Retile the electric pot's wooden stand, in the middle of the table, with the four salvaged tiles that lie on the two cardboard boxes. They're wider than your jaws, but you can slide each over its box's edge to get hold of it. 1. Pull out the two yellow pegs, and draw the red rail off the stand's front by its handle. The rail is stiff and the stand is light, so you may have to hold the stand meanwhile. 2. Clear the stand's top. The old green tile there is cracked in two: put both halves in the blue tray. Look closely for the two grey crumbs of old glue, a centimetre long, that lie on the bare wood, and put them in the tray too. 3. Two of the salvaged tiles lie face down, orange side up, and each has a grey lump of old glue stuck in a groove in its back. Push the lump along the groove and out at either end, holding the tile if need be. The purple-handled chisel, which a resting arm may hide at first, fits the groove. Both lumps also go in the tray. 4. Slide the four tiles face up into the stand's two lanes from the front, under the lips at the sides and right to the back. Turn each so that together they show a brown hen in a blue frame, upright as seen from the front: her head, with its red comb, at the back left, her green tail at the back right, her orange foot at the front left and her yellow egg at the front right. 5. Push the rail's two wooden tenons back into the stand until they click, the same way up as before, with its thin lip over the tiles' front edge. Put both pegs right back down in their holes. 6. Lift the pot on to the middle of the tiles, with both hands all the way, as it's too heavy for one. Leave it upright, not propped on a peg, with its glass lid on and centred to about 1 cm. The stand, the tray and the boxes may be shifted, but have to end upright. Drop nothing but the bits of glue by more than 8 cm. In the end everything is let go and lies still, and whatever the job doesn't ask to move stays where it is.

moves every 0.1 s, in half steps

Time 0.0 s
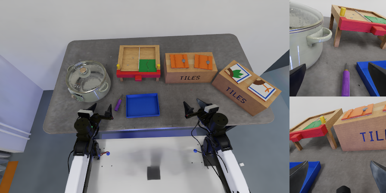C563 R555682340457519588587535535088 L439686336521525595597481484089

R485488521492496490485 L501474520500498508488
R468474543487492477485 L500450540499496518488
R446458576489486471474 L509418572499496522474
R433462597489484469481 L520412597497498522480
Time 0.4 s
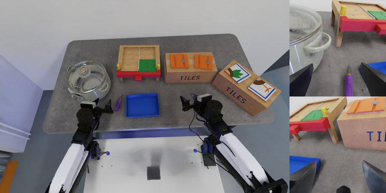C563 R547680350454537581589527537061 L441682345517536592598490485064

R425472609495486472475 L531432616493496520475
R423476613501488474484 L534446624495492516484
R423482613507490476491 L534462628499488512489
R423484613513492479500 L536472628502488508500
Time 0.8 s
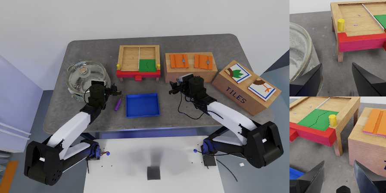C563 R532678371455546576588513545040 L448677367510545589599501489042

R431490599513496483500 L531482614504486502500
R438492587513498487500 L527486599506486498500
R453496568510498490500 L518490577506488496500
R464500552508498492500 L515490563504490494500
